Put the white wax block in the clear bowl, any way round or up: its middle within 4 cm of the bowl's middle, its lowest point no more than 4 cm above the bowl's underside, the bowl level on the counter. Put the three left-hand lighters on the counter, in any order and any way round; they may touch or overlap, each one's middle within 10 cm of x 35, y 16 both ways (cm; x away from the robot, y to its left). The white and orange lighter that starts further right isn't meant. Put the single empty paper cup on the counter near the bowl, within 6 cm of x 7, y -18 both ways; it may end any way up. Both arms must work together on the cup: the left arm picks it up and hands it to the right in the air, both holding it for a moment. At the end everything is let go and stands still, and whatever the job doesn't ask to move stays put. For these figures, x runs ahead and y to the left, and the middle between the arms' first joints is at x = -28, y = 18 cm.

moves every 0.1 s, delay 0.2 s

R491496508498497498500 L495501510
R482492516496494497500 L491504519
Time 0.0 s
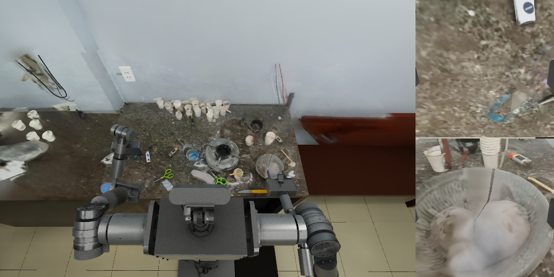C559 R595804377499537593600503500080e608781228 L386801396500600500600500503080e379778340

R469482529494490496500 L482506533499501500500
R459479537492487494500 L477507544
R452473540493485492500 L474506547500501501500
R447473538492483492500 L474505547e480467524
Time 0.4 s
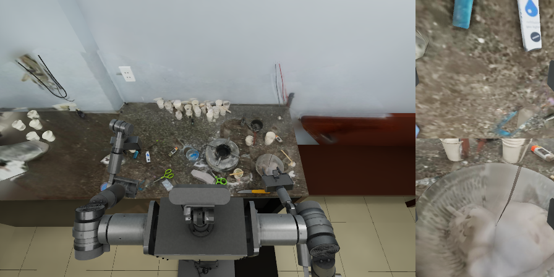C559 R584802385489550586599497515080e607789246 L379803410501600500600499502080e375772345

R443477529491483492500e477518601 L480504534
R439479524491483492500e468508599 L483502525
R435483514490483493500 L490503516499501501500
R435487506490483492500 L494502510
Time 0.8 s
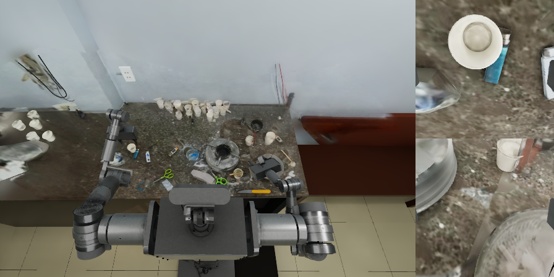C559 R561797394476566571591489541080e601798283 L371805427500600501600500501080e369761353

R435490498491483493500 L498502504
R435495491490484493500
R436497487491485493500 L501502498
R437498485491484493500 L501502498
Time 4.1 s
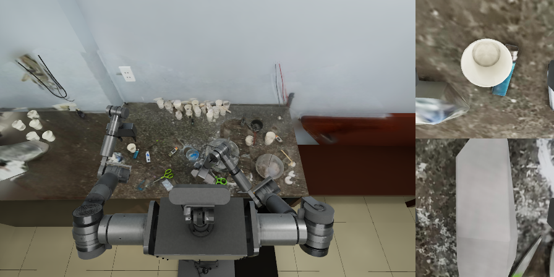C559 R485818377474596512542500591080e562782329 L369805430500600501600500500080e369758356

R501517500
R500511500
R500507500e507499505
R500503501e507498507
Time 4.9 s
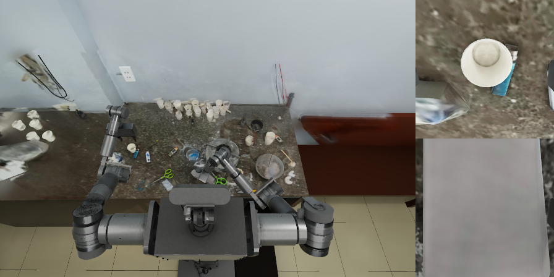C559 R486828377475596511542501591080e566785328 L369805430500600501600500500080e369758356

hold
R499499501500501500460
R499499500500501500460
R499499500500500500460
R500500500500500500460
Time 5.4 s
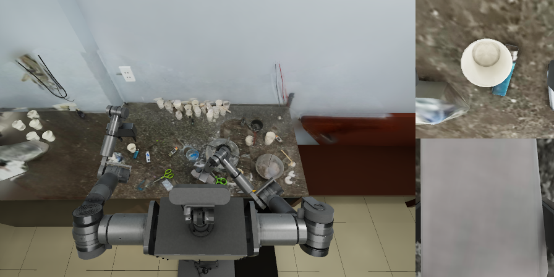C559 R486828377475596511543501590054e566785328 L369805430500600501600500500080e369758356

R500500501500500500460
R500500501500500500460
R500488500
R501476500
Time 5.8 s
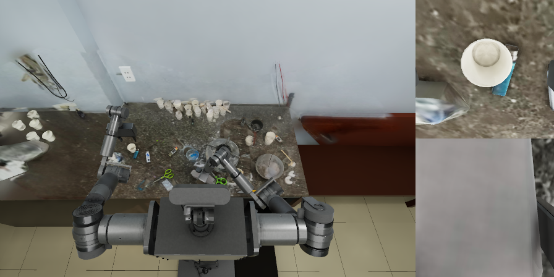C559 R486828377475596511543501590054e566784329 L369805430500600501600500500080e369758356

R501458501
R503446501
R503452502e498482523
R504461502e501484522
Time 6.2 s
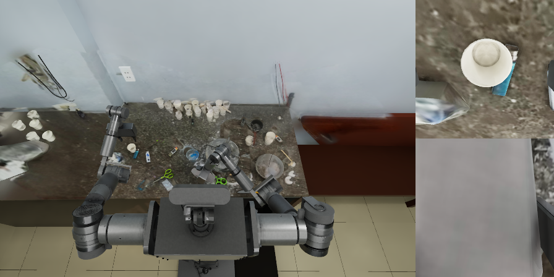C559 R488813376476596510543501590054e565781333 L369805430500600501600500500080e369758356

R503479502
R500494503
hold
hold
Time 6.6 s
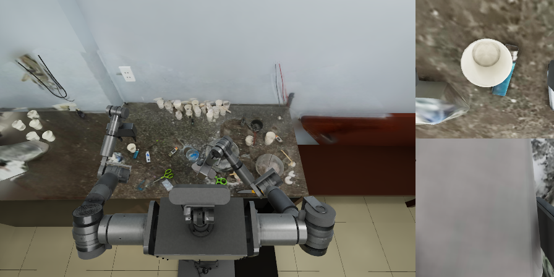C559 R488803376475596511543501590054e565776339 L369805430500600501600500500080e369758356

R513498502
R526495503
R546494507
R560493508
R566494510
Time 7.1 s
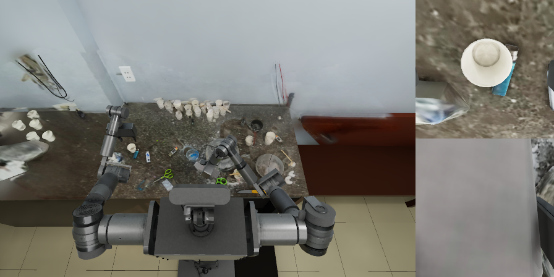C559 R498800377474596511542501591054e572777339 L369805430500600501600500500080e369758356

R568495511
R570497511
R570499512
R570500512
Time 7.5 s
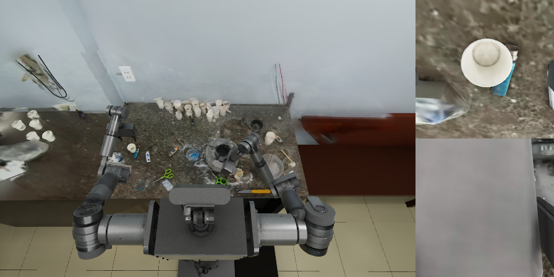C559 R526798381474596511542501591054e591780339 L369805430500600501600500500080e369758356

R570502512
R571503511
R570504511e556493484
R571507511e555492481
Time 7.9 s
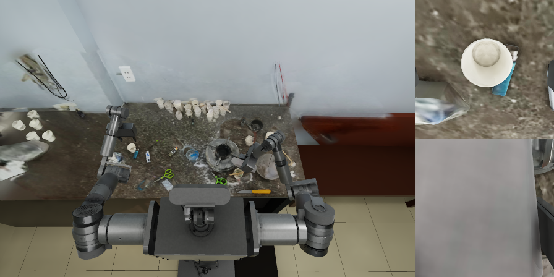C559 R554798385474596511542501591054e612779335 L369805430500600501600500500080e369758356

R572510511
R563517508
R555523507
R533528503
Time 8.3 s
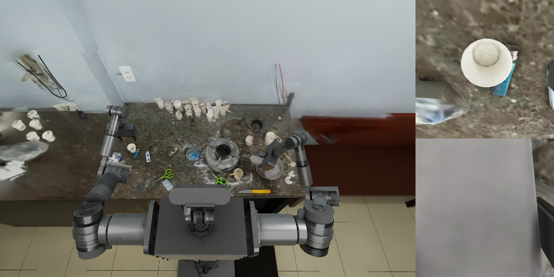C559 R581802389474596512542500591054e631777327 L369805430500600501600500500080e369758356

R513530500
R503525498
R501520498
R500514498
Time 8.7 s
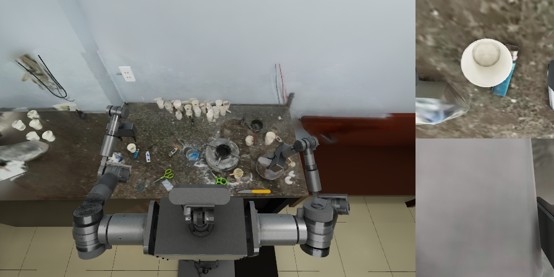C559 R590813390475596512543500590054e637778319 L369805430500600501600500500080e369758356

R500511499
R500508500
R500506500
R500503499
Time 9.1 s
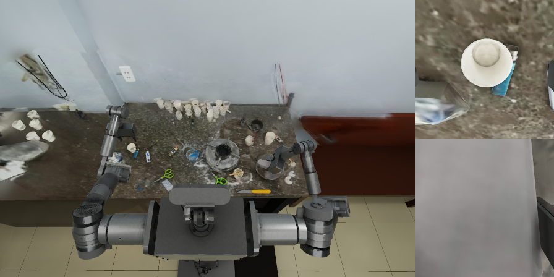C559 R590818390475596512543500590054e637779316 L369805430500600501600500500080e369758356

hold
hold
hold
hold
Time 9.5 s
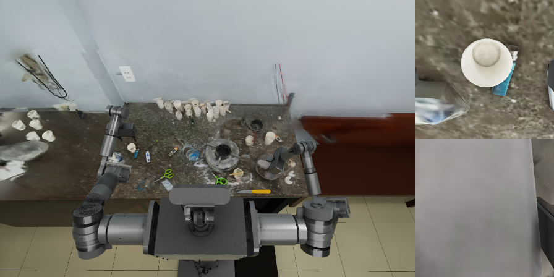C559 R590819390475596512543500590054e637780316 L369805430500600501600500500080e369759355

R500500500500500500524 L501512495
R500500500500500500524 L502523490
R500493500500500500518 L502531489
R500485500 L502535491
R500474501 L501529494
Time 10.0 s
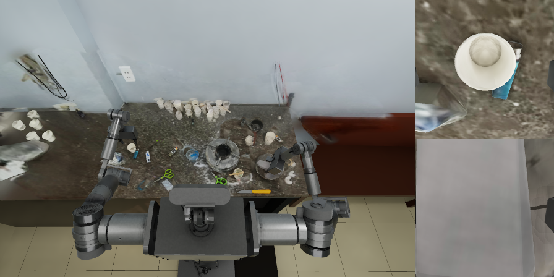C559 R590818390475596511543501590077e637779317 L370813427500600501600500500080e369762352

R500467502 L500520496
R500465503 L500512498
R500464503 L500509499
R500471503 L501504500
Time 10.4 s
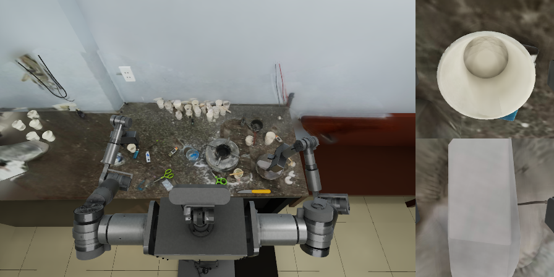C559 R590806389475596511543501590077e637776322 L370822426500600501600500500080e369766349

R500478502 L501501499
R500489501
R500497502
hold
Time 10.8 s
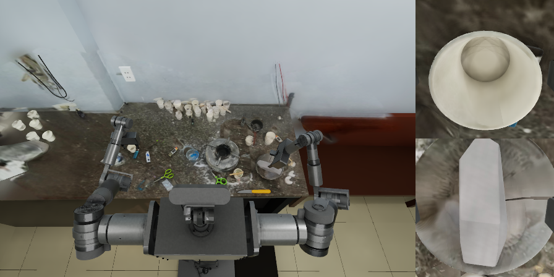C559 R590797390475596512543500590077e637773326 L370823425500600500600500500080e369767348

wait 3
L500500500500500499495
L499500500500500499495
L499500500500500500492
L500500500500500500492
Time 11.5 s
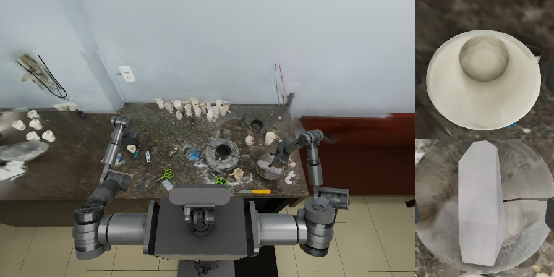C559 R590797390475596512543500590077e637773327 L370823425500600500600500500076e369767348

L500500500500500500492
L500500500501500500492
L500500501501500500492
L500500500500500500492
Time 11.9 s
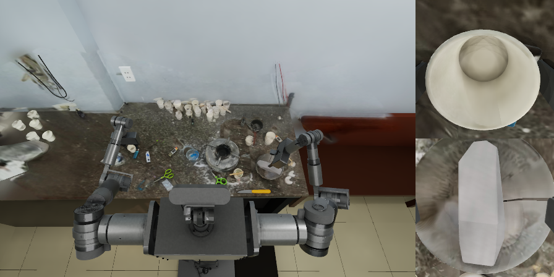C559 R590797390475596512543500590077e637773327 L370823425500600500600500500062e369767348

L500500500499500500492
L500500500500500500492
L500500500500500500492
L500500500500500500495
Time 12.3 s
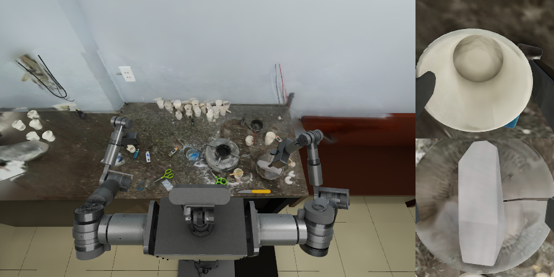C559 R590797390475596512543500590077e637773327 L370823425500600501600500500053e369767348

L500500500500500500495
L502485500500500500506
L503471499
L507464501
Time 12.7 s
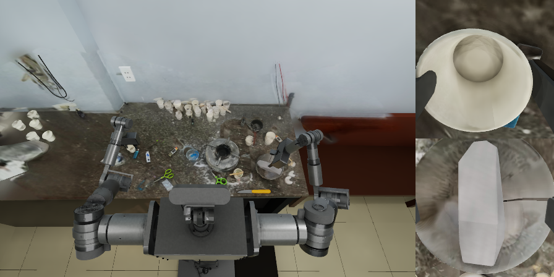C559 R590797390475596512543500590077e637773327 L370822424500600499600500500053e369766349

L511462501
L508478501
L503493502
hold
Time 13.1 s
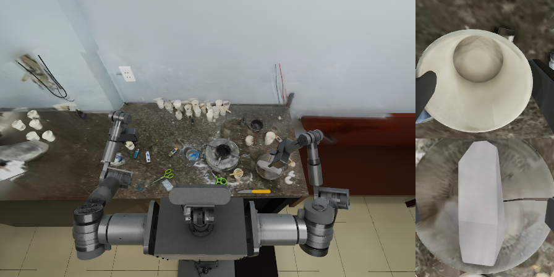C559 R590797390475596512543500590077e637773327 L373808425500600501600500500053e370764351

hold
R487496502502498505494 L510492499500500494500
R475491504503497510494 L519483497500500489500
R458486506503495516500 L534474496501500481500
R443481509505493522500 L547467494501500474500
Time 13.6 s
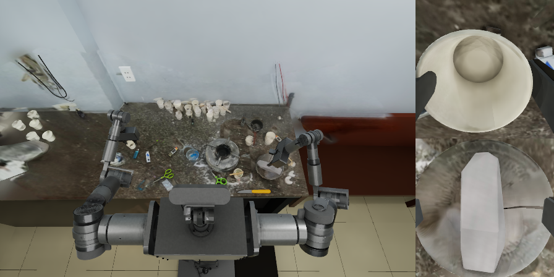C559 R585794391468594513541501591072e634775327 L377805423508600500600492500053e371763352

R436481510505493525500 L555467493501500470500
R436483510504493525500 L558470492501500470500
R436486509505493524500 L559477490500500471500
R435488509505493525500 L562482489500500470500
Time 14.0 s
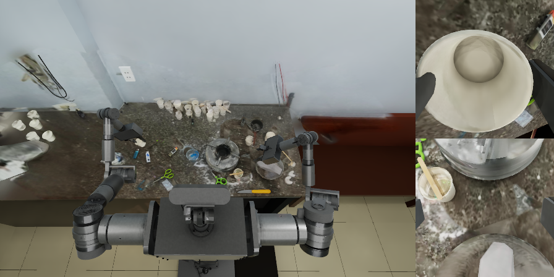C559 R560786396436576515530506595072e624780327 L399792420548588500588452500053e379765352

R433491508504492525500 L563487488500500471500
R433494508504492524500 L563489487500500471500
R432495508504493524500 L564490486499500470500
R432496508503493524500 L564490486499500470500
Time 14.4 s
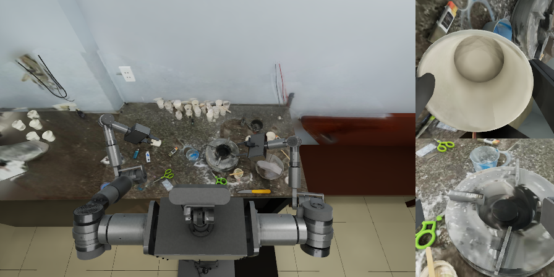C559 R532781401412546512516505599072e607786325 L426785415581559500559419499053e392771348

R432496507503493523500 L563491486499500475500e533520474
R432496507503493522500 L564491485499500478500e530519472
R432496505503494519500 L560494486499501476500
R434496504502495515500 L556495488500501475500
